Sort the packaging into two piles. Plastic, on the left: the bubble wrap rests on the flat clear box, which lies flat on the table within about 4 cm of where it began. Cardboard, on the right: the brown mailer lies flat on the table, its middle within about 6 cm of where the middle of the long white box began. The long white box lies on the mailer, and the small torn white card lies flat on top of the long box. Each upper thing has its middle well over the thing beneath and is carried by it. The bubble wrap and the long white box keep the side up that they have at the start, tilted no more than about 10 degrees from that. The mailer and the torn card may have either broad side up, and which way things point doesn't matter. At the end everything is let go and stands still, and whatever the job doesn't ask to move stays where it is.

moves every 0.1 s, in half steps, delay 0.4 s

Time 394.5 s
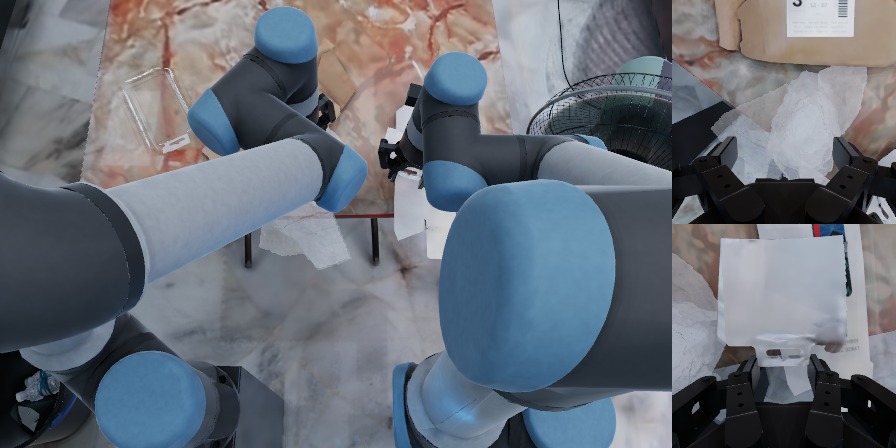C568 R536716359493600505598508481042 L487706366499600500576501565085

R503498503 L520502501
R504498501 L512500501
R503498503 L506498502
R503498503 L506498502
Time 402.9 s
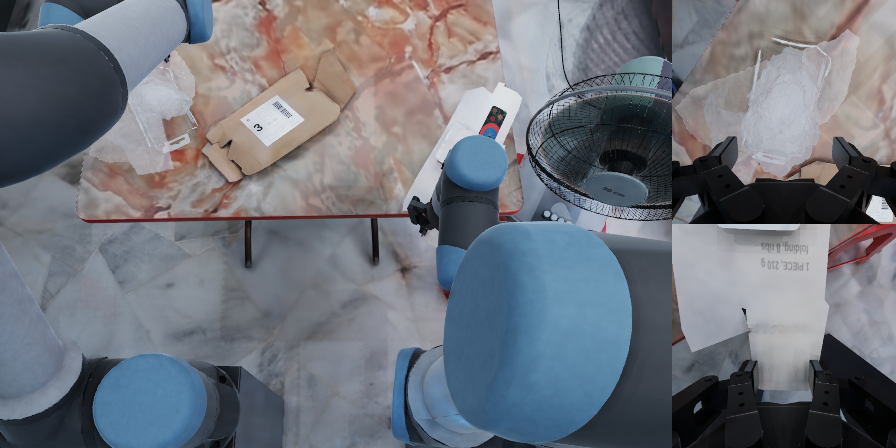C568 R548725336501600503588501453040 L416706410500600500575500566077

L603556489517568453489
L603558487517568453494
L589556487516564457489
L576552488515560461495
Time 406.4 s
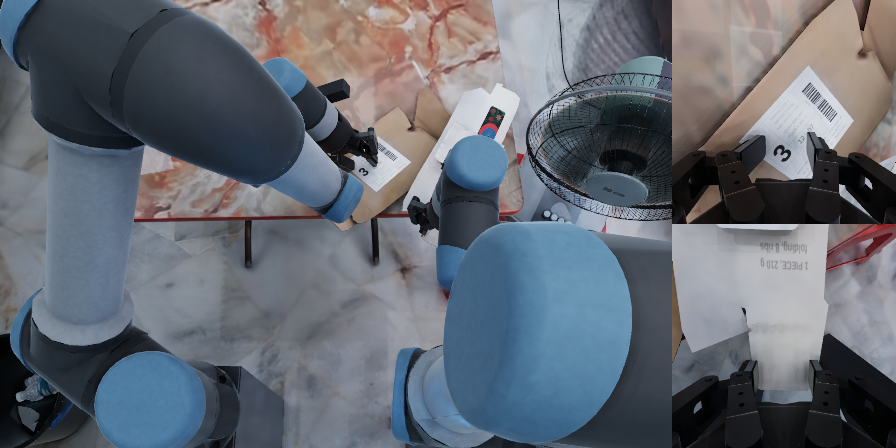C568 R548725336501600503588501453040 L518735377550587499587450499040

L512450493
L502434501
L502440501
L502464501
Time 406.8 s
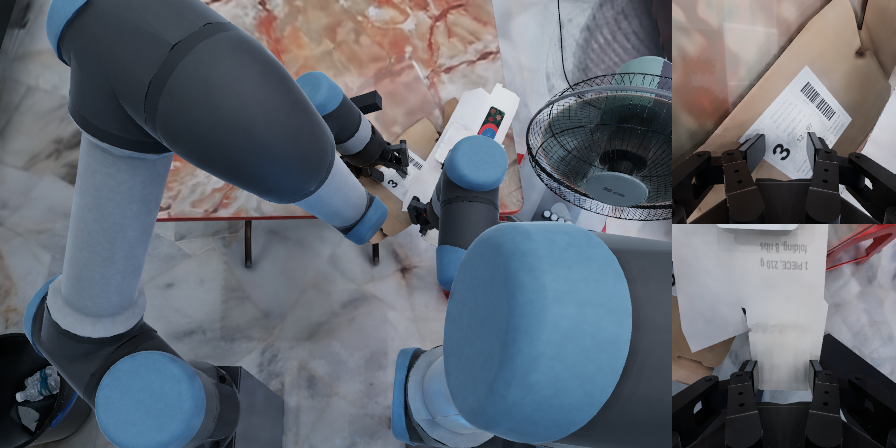C568 R548725336501600503588501453040 L531734371550587498587450499040

L502480501
L502494501
L502494501
L501494502
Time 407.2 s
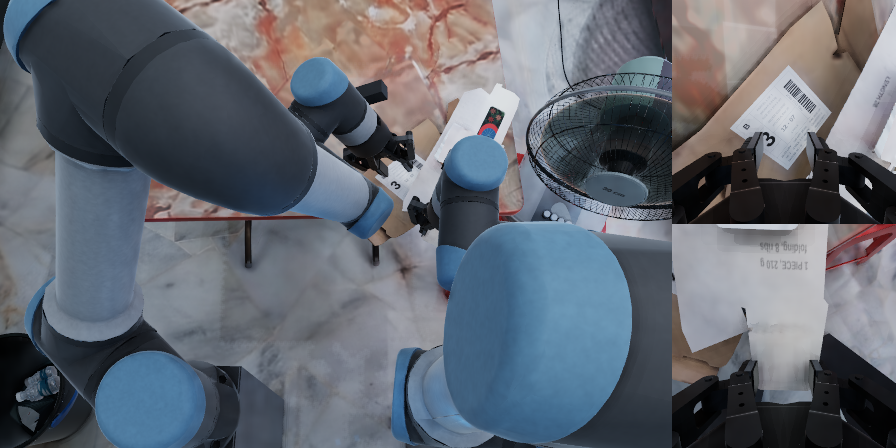C568 R548725336501600503588501453040 L531724371549587498587451499040

L502494501
L502496501
hold
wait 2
R474504503499502502490 L479482500501500498509
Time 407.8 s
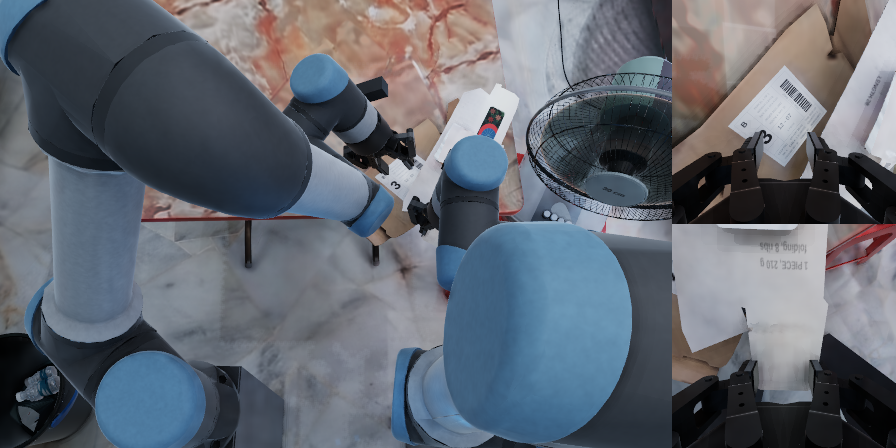C568 R548725336501600503588501453040 L531723371549587498587450499040

R450506507498504501490 L461464499501500498509
R426510511497504503490 L429436495500500500524
R422510512496504505490 L415420493500500500516
R431512508496504505490 L405414492500500500529
R443512505497504503490 L410420494500500500517
R466518501 L429440495500500500520
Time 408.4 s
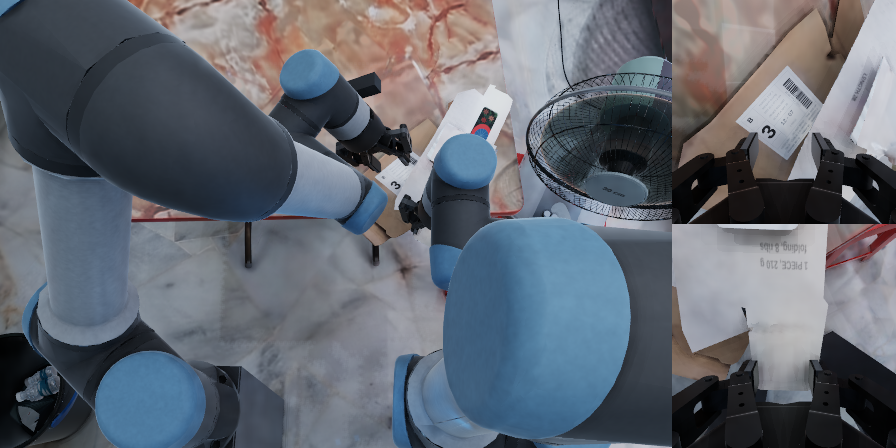C568 R541725337500600502587501451040 L526718371550587499587450498049

R479522500 L447454496500500500508
R492526500 L472480496500500500506
R495528496 L488492499
R497520497498500501530
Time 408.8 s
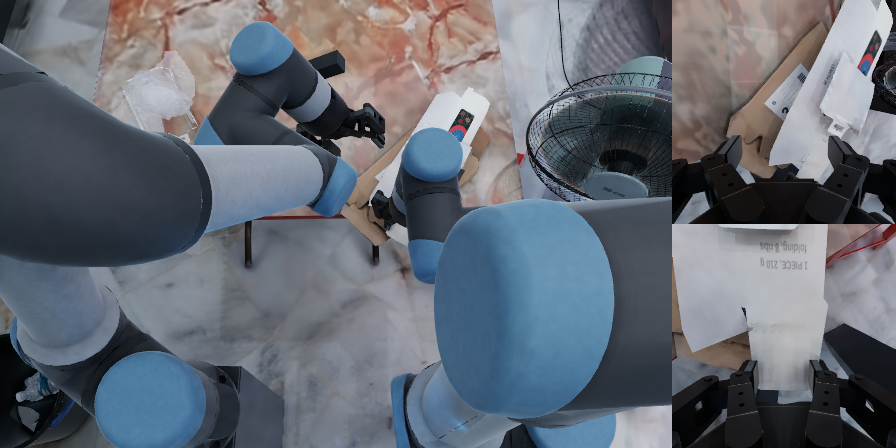C568 R530728339498600501586503449040 L510703369550587499587450498079

R497510495498500501530
R497502495498500499530 L498504499
R499502496500500500522 L498504499
R499474496500500500510
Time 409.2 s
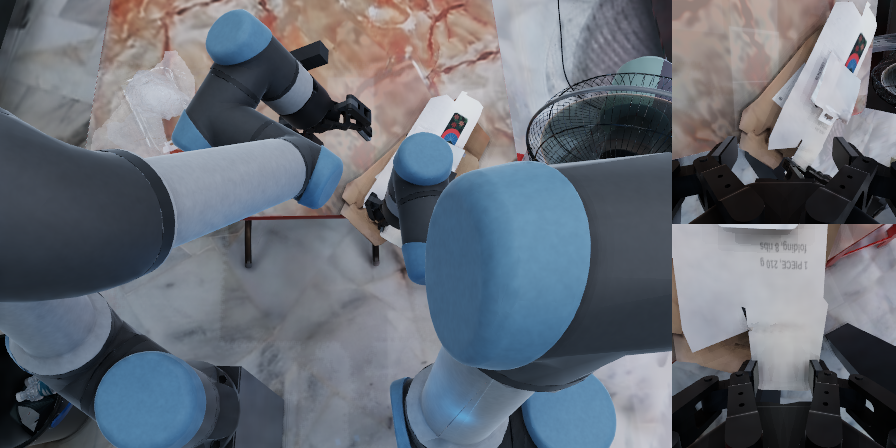C568 R530731339497600501586503449040 L507700369550587499587450498084

R499446496
R499408498500500500509
R500396500500500500509
R499406502500500500514
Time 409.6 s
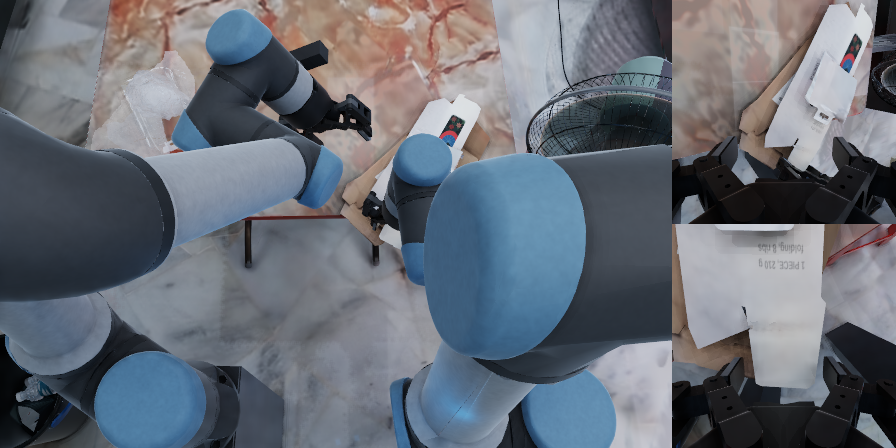C568 R529731339497600501586503449070 L507700369550587499587450498084

R500430500501500498507
R500466500501500498506
R500484500
hold
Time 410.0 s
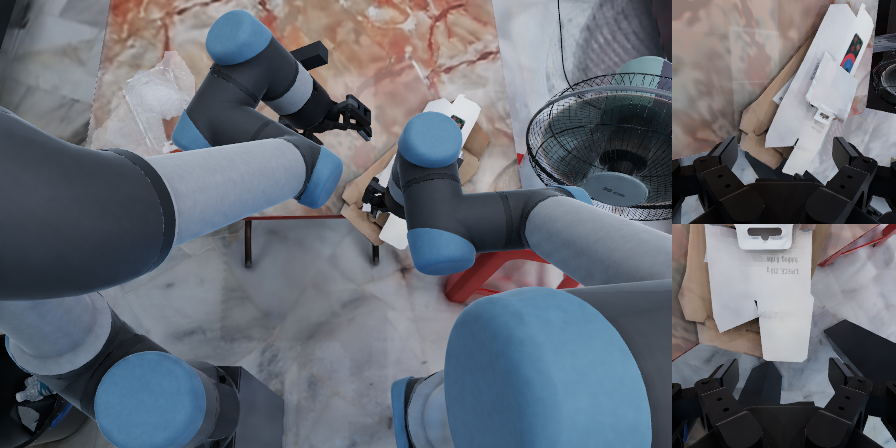C568 R529714338497600501586503449079 L506700369550587499587450498084

hold
hold
hold
hold
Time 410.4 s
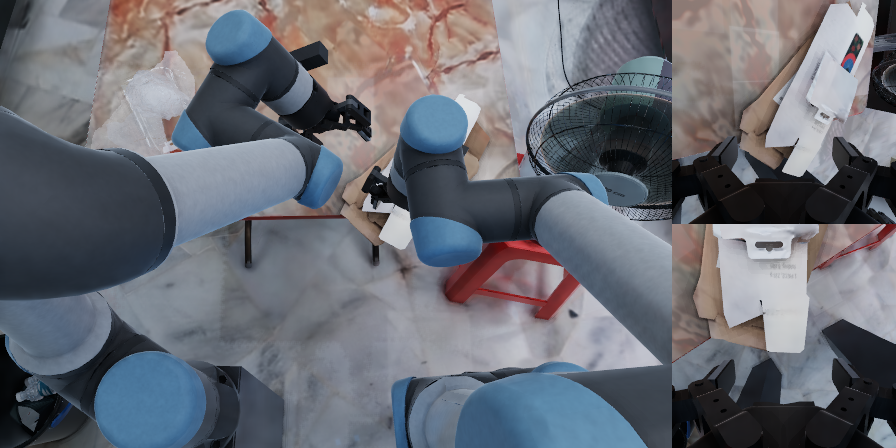C568 R529709338497600501586503449085 L506700369550587499587450498084

hold
hold
hold
hold
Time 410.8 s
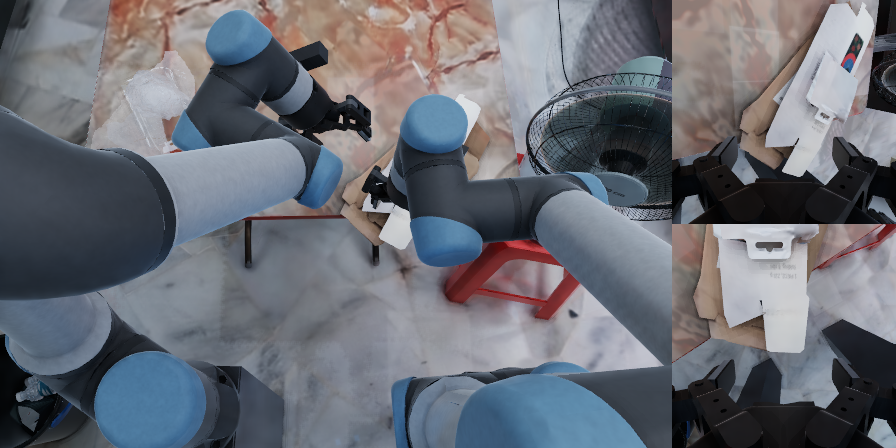C568 R529709338497600501586503449085 L506700369550587499587450498084

hold
hold
hold
hold
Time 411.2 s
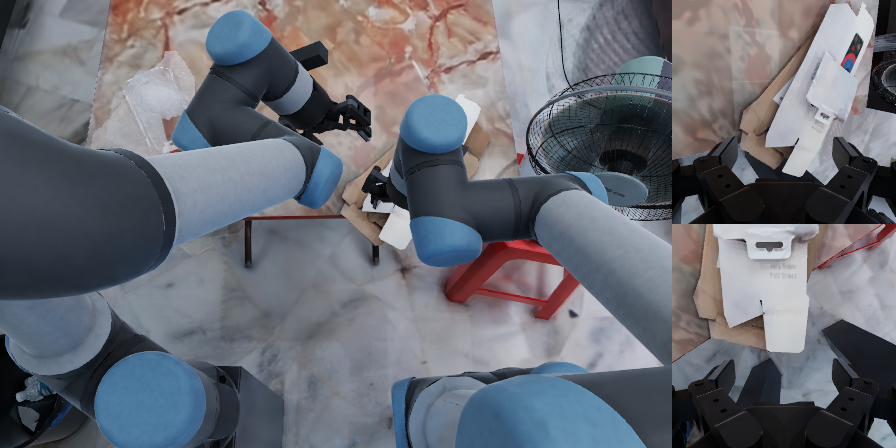C568 R529709338497600501586503449085 L506700369550587499587450498084

hold
hold
hold
hold
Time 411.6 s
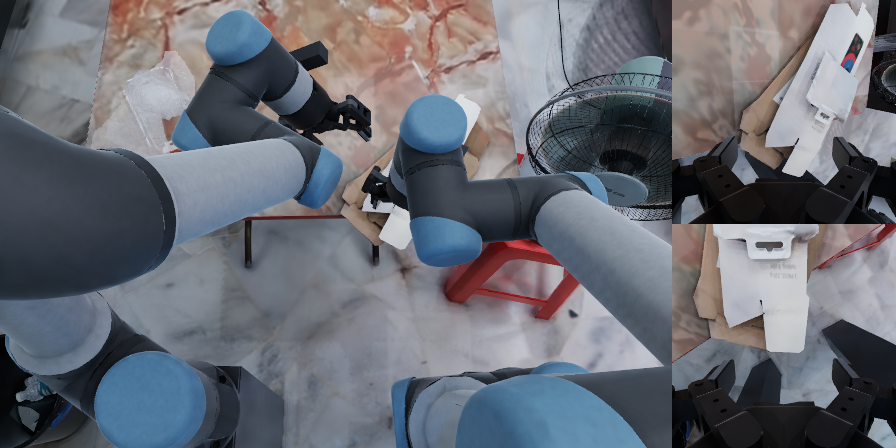C568 R529709338498600501586503449085 L506700369550587499587450498084

done
